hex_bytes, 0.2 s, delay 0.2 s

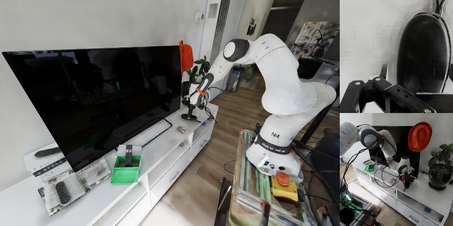R 203 654 977, -4 100 5, -29 4 -96, 87. Camera 678, 2 53 85, 100 -3 0

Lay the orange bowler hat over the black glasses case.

7FB81564B7FA7E482D037
